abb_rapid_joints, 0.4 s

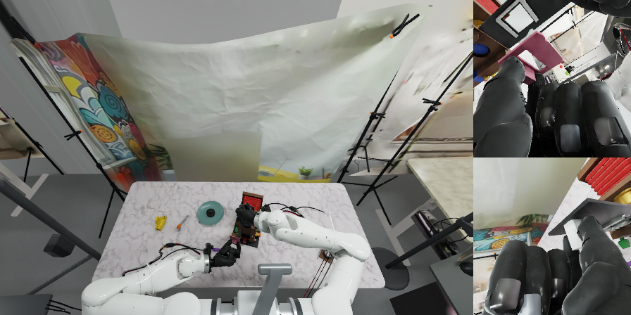R joints -17 -49 24 -125 -67 -42 39, 431 9 388, 50 -14 -86, -25 -97 1, 14, tips 25 -142 204, 33 -148 187, 12 -122 113, 25 -126 115, 25 -115 98. L joints 10 -7 31 -134 157 20 11, 316 66 286, 92 -32 -23, -32 -95 3, 19, tips -10 152 188, 0 168 192, -9 130 109, -4 127 98, 8 126 85. Camera -88 66 1320, 69 -1 -73, -1 -100 1
T_ROB_R: MoveAbsJ [-16.6,-49.2,24.4,-125.3,-67.4,-42.3,39.0], vmax, fine, tool0;
T_ROB_R: g_MoveTo 13.7;
T_ROB_R: Set_thumb [24.8,-141.7,203.9];
T_ROB_R: Set_index [32.6,-148.1,186.8];
T_ROB_R: Set_middle [12.3,-121.8,112.6];
T_ROB_R: Set_ring [25.3,-125.7,114.7];
T_ROB_R: Set_little [25.2,-114.6,97.9];
T_ROB_L: MoveAbsJ [9.6,-7.4,30.8,-134.1,156.5,20.4,11.0], vmax, fine, tool0;
T_ROB_L: g_MoveTo 19.3;
T_ROB_L: Set_thumb [-10.2,152.0,188.2];
T_ROB_L: Set_index [0.0,168.2,191.5];
T_ROB_L: Set_middle [-8.6,130.3,109.1];
T_ROB_L: Set_ring [-3.9,126.5,97.7];
T_ROB_L: Set_little [8.5,126.0,85.3];

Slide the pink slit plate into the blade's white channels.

T_ROB_R: MoveAbsJ [-14.7,-48.2,21.3,-125.2,-68.2,-40.1,37.4], vmax, fine, tool0;
T_ROB_R: g_MoveTo 0.0;
T_ROB_R: Set_thumb [24.5,-142.0,203.9];
T_ROB_R: Set_ring [25.2,-125.7,114.6];
T_ROB_R: Set_little [25.0,-114.6,97.7];
T_ROB_L: g_MoveTo 0.0;
T_ROB_L: Set_thumb [-10.4,152.1,188.2];
T_ROB_L: Set_index [0.0,168.4,191.6];
